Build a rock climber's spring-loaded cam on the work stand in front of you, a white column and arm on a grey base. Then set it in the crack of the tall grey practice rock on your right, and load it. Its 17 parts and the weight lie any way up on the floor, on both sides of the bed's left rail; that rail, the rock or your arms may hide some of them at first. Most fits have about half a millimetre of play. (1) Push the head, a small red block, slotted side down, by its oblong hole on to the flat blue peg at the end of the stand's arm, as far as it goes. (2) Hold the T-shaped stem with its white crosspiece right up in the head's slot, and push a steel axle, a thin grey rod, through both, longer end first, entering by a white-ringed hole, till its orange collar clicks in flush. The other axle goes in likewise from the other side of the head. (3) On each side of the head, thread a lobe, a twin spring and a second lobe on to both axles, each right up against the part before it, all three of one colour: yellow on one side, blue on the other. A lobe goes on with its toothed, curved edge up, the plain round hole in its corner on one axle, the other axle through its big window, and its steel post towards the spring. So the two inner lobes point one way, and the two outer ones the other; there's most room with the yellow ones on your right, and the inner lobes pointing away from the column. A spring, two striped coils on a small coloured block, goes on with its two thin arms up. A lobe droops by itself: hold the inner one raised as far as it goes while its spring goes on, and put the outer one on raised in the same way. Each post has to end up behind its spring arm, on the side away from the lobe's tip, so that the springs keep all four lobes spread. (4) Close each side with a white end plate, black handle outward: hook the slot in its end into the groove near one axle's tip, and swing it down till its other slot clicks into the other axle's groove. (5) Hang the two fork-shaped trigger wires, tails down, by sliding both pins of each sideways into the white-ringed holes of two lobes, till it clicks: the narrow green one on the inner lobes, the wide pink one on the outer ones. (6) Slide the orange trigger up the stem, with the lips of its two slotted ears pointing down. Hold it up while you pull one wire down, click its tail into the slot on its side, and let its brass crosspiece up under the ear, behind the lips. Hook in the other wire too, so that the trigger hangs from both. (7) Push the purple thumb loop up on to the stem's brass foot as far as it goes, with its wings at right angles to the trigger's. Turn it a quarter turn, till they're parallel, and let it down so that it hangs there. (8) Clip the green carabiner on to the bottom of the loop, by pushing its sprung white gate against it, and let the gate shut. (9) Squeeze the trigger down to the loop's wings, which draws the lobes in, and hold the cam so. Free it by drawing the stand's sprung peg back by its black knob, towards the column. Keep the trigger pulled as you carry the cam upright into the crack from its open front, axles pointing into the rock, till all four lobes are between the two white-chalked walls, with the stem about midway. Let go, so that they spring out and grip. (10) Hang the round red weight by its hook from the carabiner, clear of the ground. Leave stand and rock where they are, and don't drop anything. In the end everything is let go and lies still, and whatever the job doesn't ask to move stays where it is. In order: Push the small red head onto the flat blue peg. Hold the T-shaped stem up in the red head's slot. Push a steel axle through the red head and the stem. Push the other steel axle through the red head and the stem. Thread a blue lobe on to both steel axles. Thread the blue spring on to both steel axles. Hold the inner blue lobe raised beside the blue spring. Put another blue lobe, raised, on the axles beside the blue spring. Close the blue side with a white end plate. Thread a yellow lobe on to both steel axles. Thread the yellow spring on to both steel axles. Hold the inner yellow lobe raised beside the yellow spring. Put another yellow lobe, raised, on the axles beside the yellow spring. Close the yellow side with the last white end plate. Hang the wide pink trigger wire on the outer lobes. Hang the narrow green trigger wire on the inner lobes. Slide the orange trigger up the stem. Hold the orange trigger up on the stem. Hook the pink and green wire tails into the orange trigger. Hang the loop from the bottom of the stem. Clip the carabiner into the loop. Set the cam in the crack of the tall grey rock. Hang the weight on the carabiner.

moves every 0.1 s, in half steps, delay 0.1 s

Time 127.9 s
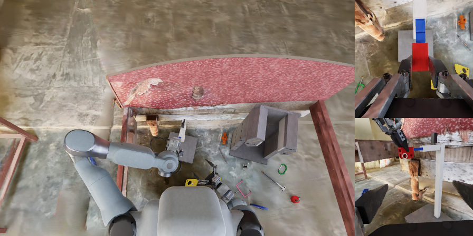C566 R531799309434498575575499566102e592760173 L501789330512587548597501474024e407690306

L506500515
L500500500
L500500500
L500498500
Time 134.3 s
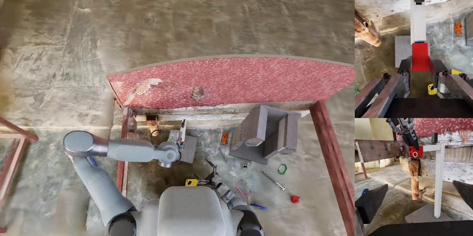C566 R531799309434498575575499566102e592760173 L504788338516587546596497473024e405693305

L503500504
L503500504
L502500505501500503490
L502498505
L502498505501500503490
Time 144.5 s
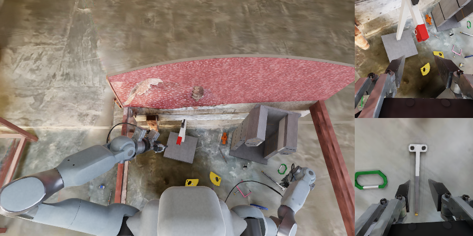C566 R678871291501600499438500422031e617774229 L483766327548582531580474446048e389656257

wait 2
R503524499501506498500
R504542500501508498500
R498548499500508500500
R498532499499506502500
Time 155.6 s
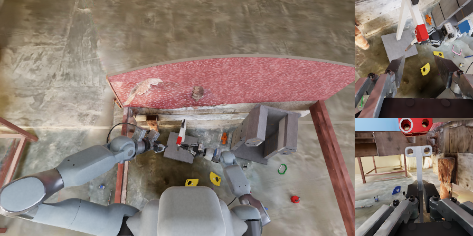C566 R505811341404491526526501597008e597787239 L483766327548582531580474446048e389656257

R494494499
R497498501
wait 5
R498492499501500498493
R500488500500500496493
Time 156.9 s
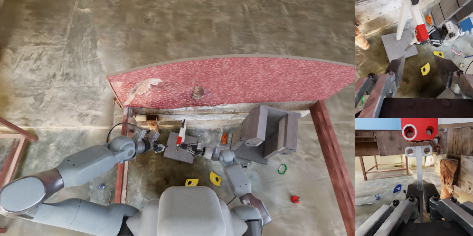C566 R503808341403494524524499597008e599787240 L483766327548582531580474446048e389656257

R504488502
R505486503
R505482503
R503478504
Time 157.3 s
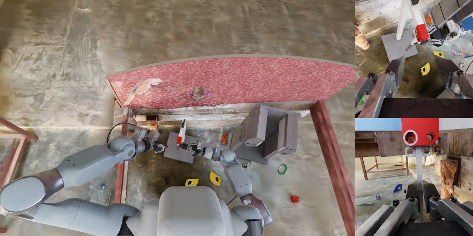C566 R503807340403495524524500597008e600786239 L483766327548582531580474446048e389656257

R500500500500500500493
hold
hold
hold
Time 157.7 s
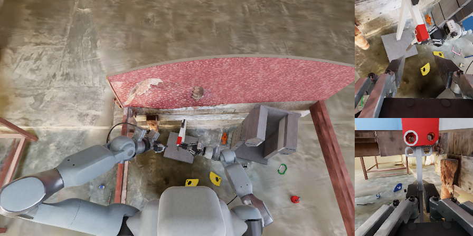C566 R504807340403496524524500597008e600786239 L483766327548582531580474446048e389656257

hold
R500494500
R500490500
R500484500
R500480500
R499476502
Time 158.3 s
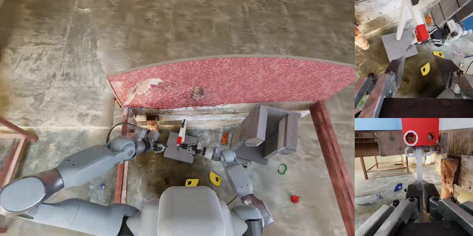C566 R504807340403497524524501597008e601786239 L483766327548582531580474446048e389656257

R500500500500500500493
hold
hold
hold
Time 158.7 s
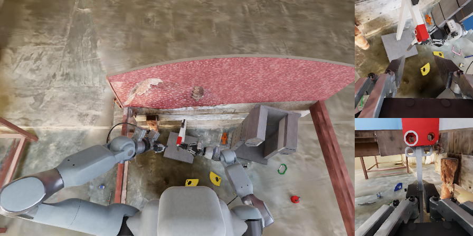C566 R504807340403497524524501597008e601786239 L483766327548582531580474446048e389656257

hold
R500494500
R500492500
R500494500
R500494500
R500494500
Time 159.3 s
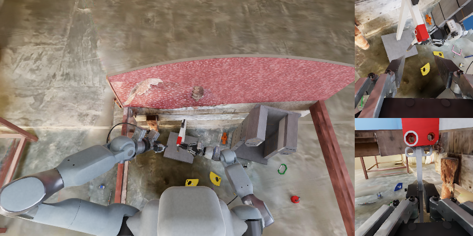C566 R504807340403497524524501597008e601786239 L483766327548582531580474446048e389656257

R500494500
R500494500
R500494500
R500494500
R499494502
R501494503
R501492503
R500488504
R500484504
R500480504
R499476506505502503493
R499470506507502504493
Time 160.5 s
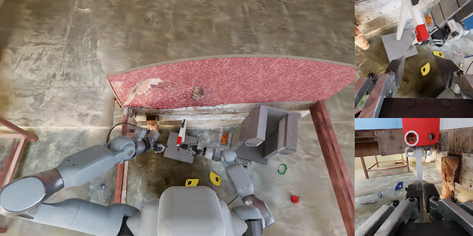C566 R504807339403499524524502597008e602785238 L483766327548582531580474446048e389656257

R500500500500500500493
hold
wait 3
R500502504504500502493
R500506509506502506493
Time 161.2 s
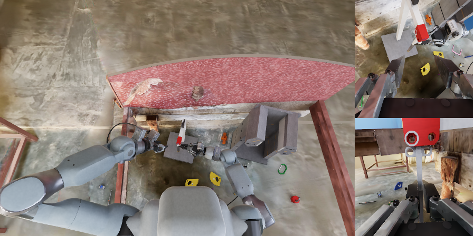C566 R504807339403499524524502597008e602785238 L483766327548582531580474446048e389656257

R499510511506502506493
R501512510
R502512508
R503510504
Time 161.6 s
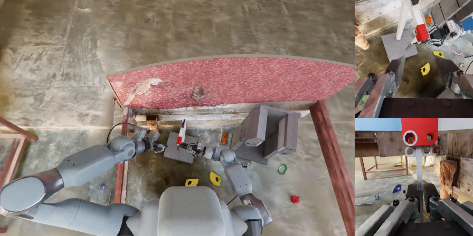C566 R504807341403494524524498597008e600786239 L483766327548582531580474446048e389656257

R502510501
R502510501
R502510501
R502510501
R502510501
R501510498
R501508498
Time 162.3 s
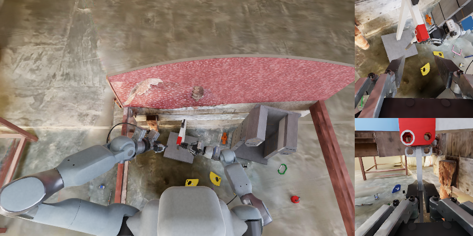C566 R504807341403494525525498597008e599786240 L483766327548582531580474446048e389656257

R499506497
R499506497
R501506498
R501506498
R499506497
R499504497
R499504497
R499504497
R499504497
R499504497
R501504498
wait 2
R505500496499498497493
R506500494499498493493
R505496496
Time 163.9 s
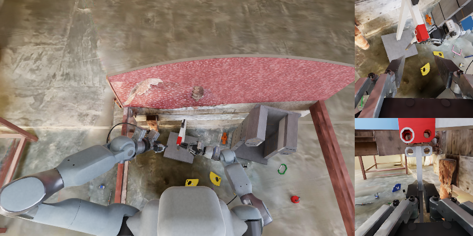C566 R504808341403496524524499597008e600786240 L483766327548582531580474446048e389656257

R502490496
R501488498
R503486499
R504482502
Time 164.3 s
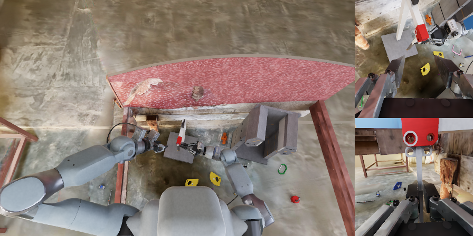C566 R504807340403498524524499597008e601785239 L483766327548582531580474446048e389656257

R503478504
R500500500500500500493
hold
hold
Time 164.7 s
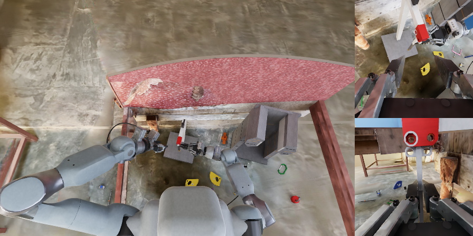C566 R504807340403499524524499597008e602785239 L483766327548582531580474446048e389656257

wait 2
R500494500
R500490500
R500486500
R500482500
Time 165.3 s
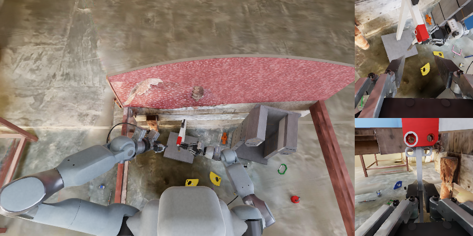C566 R504807340403500524524500597008e602785238 L483766327548582531580474446048e389656257

R499478502
R500500500500500500493
hold
hold
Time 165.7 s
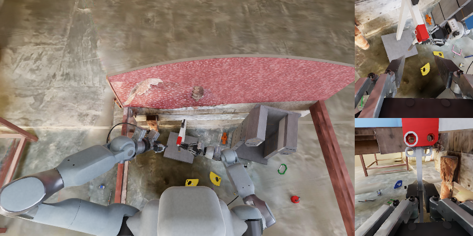C566 R505807340403500524524500597008e603785238 L483766327548582531580474446048e389656257

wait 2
R500496500
R500494500
R500494500
R500494500
R500494500
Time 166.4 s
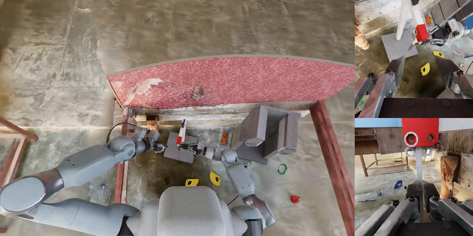C566 R505807340403500524524501597008e603785238 L483766327548582531580474446048e389656257

R500494500
R500494500
R500494500
R500496500
R499496502
R499496502
R499492502
R499488502
R498486504
R498482504
R497476505504500505493
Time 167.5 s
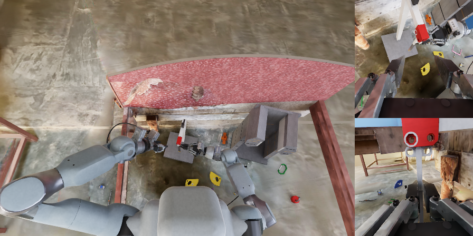C566 R505807339403501524524501597008e603785238 L483766327548582531580474446048e389656257

R497472505506500506493
R500500500500500500493
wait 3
R498500504504500502493
R499506506504500505493
R498510508504500505493
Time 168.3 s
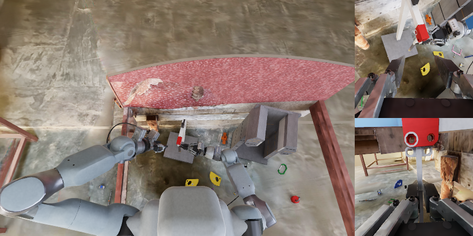C566 R505807339403500524524500597008e603785238 L483766327548582531580474446048e389656257

R499514511504500505493
R500514509
R502512505
R501514498
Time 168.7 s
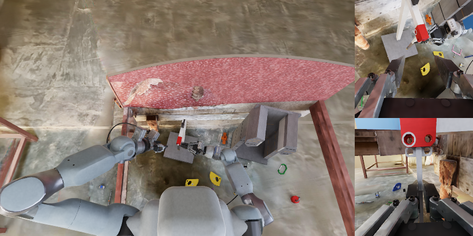C566 R504806341403496523523498597008e601786240 L483766327548582531580474446048e389656257

R501514498
R501514498
R501514498
R501514498
R501514498
R501512498
R499508497
R499506497
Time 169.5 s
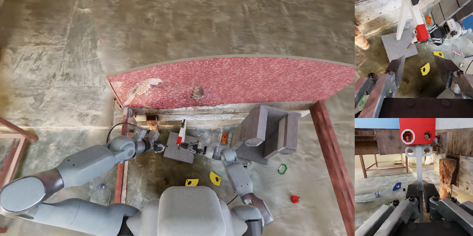C566 R505807341403497524524498597008e601786240 L483766327548582531580474446048e389656257

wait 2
R504502497
R506500497499500497493
R508498498
R507494499
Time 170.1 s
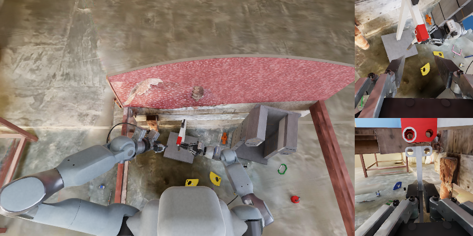C566 R505808340403497523523498597008e601786239 L483766327548582531580474446048e389656257

R504492500
R504488502
R504486502
R504486502
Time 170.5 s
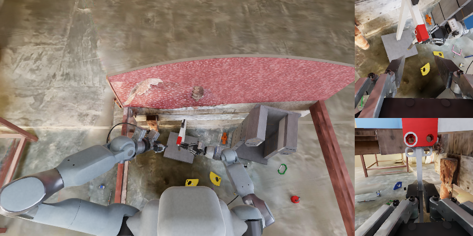C566 R505806340403498523523498597008e602785239 L483766327548582531580474446048e389656257

R504486502
R504486502
R502484501
R502484501
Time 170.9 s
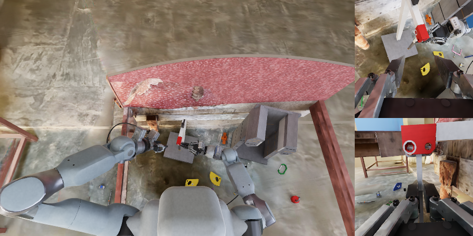C566 R505804340403498523523498597008e603785239 L483766327548582531580474446048e389656257

R503490499
R504496500
R504498500
hold
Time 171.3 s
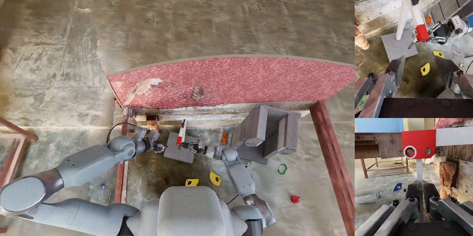C566 R505803340403498523524498597008e603785239 L483766327548582531580474446048e389656256

hold
hold
hold
R500500500
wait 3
L471494503501494503480
L442488502502490505480
L426484503503488504485
L453488502504492502495e502486455
